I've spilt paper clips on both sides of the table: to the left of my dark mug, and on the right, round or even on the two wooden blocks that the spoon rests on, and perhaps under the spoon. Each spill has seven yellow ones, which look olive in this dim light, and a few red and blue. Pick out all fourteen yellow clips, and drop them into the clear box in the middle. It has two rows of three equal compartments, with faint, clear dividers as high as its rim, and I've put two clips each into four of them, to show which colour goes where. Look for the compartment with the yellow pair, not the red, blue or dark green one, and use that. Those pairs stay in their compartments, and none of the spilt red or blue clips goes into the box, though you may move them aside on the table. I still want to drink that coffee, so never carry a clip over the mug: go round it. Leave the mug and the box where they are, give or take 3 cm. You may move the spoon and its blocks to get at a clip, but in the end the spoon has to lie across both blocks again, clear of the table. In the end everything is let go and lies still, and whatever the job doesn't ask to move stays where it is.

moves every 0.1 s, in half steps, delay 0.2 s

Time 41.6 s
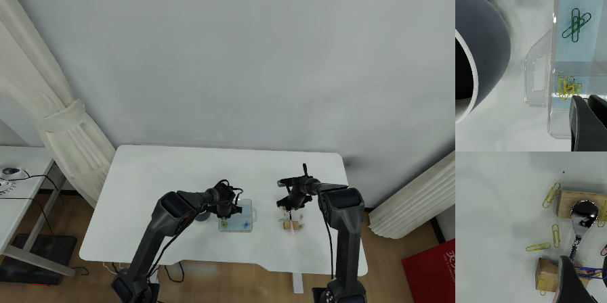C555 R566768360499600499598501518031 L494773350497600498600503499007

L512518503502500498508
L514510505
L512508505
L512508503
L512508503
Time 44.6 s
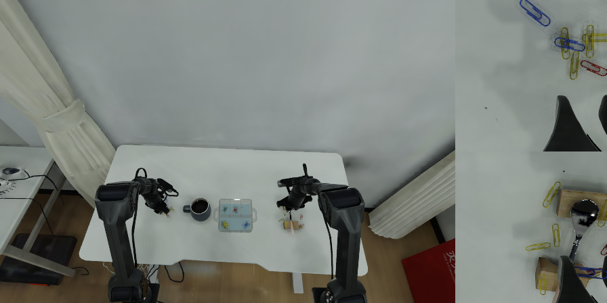C555 R566768360499600499598501518031 L422774359499600497582499442030

L496502500
hold
hold
hold
hold
hold
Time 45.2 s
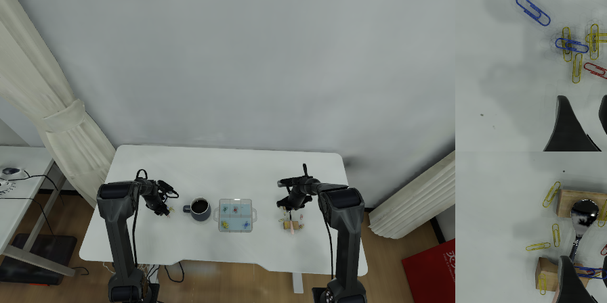C555 R566768360499600499598501518031 L423775359499600497581499442030

hold
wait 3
R498490500 L502506502500518500507
R496482500 L502514504502534502507
R486476503 L502522508504552502492
R474472505 L502528508504560502489
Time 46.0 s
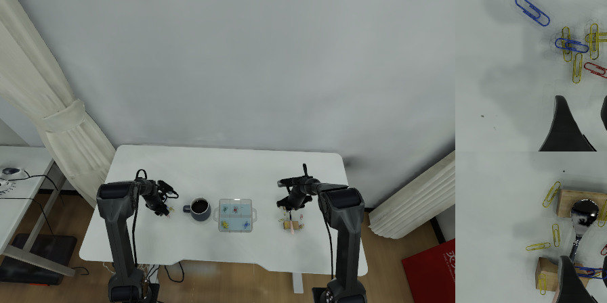C555 R566767360500600499598501518031 L422776359499600497577499437036

R446478508 L500532506504546502494
R425482515 L500532504504526502500
R415488520 L500524504502510502500
R413494518 L500516502
R437510513 L500510500
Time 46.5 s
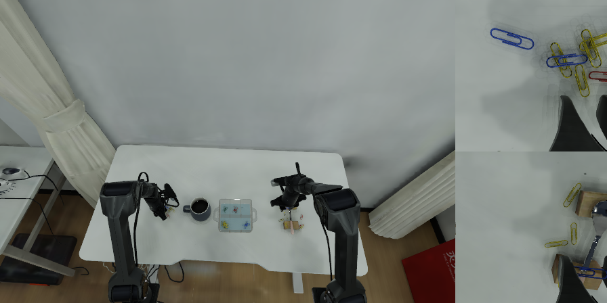C555 R555764361500600499598501520031 L423782360499600500559500419026

R456520510 L500506502
R478542507 L500506502
R490560508 L500508502
R494572510 L500514500502502500500
R495576516 L500518500
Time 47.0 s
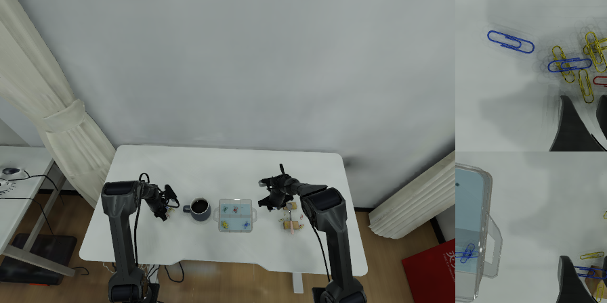C555 R547771360501600496598500519031 L423784360499600500559500419026

R493558518504504502490 L500514500
R493540518506502502490 L500508498
R495520518506502502490 L500508498500502502475
R495510518506502502490 L500508498500502502475
R495506518506502502490 L500508498500502500489
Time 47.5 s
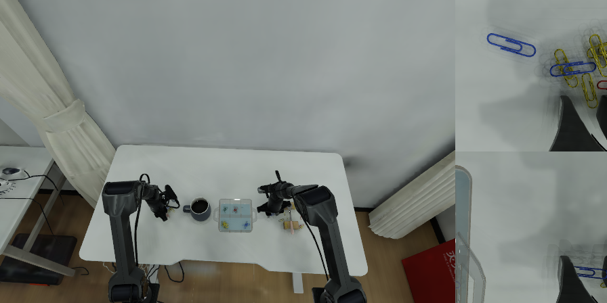C555 R547783359501600496598500519031 L423785361499600501559501419011

R495504516506502502490 L500508498502502500494
R495502516 L500498500500502500494
R495500516 L500490498500502500494
R497498514504502502514 L502470498498502500494
R497498514504502502509 L502448498
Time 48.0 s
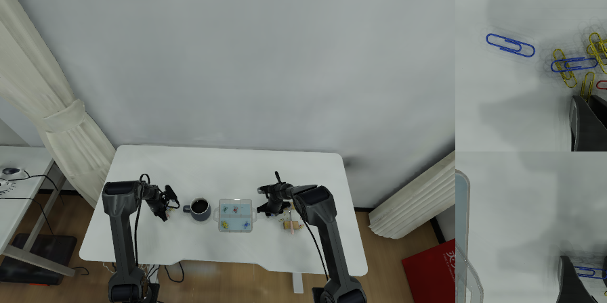C555 R547784360500600496598500519031 L423785361499600501558501419007

R495498514504502502507 L502444498
R497498512 L502452494
R496486508 L501472488
R498474504 L501484486494500500494
R500438502 L501490486494500500494
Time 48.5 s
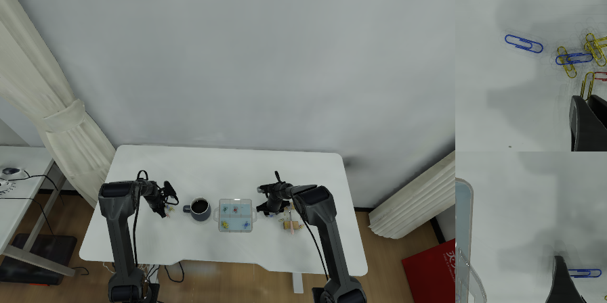C555 R547784361500600498598501519040 L423777363499600503558503418007

R500404502 L501490488
R504396494498498498500 L502490490
R505404486496494498500 L502490490
R522432465494494498487 L502492492
R536454450494492498487 L502496494
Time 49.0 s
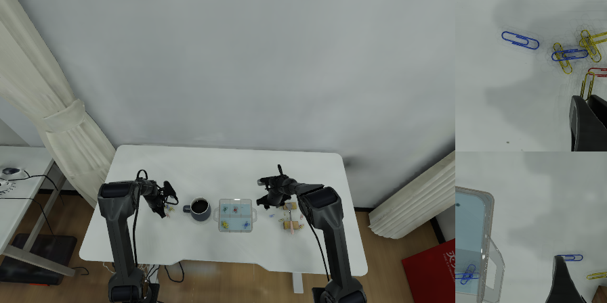C555 R546768364499600501598501518040 L423777362499600501558501418007

R557476427494490498494 L502500494
R574488415496490498500
R565506427498490500500
R548520448500492500500
R527528473502494502500
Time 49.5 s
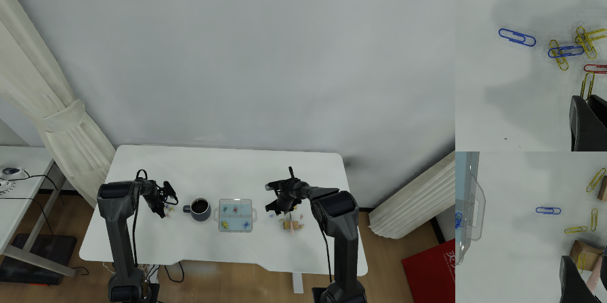C555 R556763351500600497597501524028 L423776361499600500558500418007

R513530487
R506522494
R506514490
R505508488
R505506488
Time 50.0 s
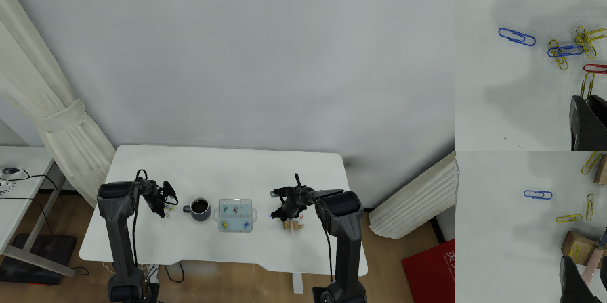C555 R559767349499600500597501526028 L423776361499600500558500418007

R505504488
R505504488
R504504490
R502502494
R502502496
hold
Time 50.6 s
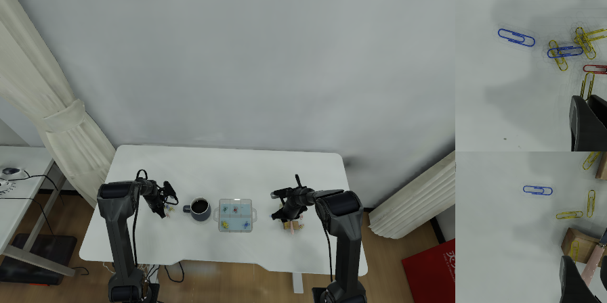C555 R559768348499600499596501526028 L423776361499600500558500418007

hold
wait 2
R500508498500500498491 L508492494
R500518498498500498491 L515484487500498500494
R500528496498502498495 L541468466500484500494
R500534498 L560456451500472500494
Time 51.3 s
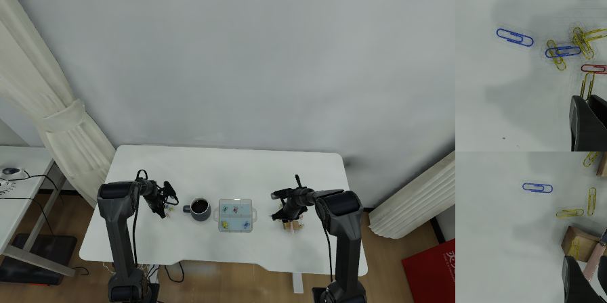C555 R559769347499600498596501526020 L424775360499600500558500419007

R500530502 L577460436500464500494
R498526504 L583470434500460500494
R498518506 L601486427500454498494
R498512506 L619494423502448498494
R498506506 L637498432502444498494
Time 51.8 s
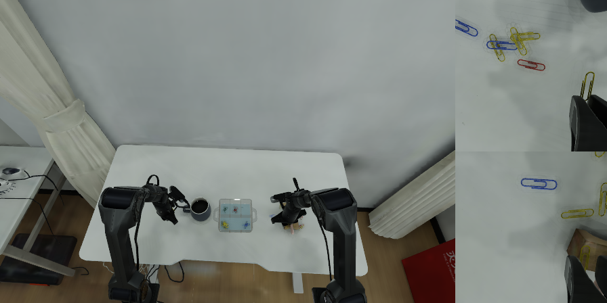C555 R560775346499600496597501525019 L439768346498600497575499434007

R498504508 L646500441504440500494
R498504508 L653500475504440500494
R498506508 L654500499502440500494
R498510508504500500500 L652502535500442498494
R498512508 L646504551498442500494
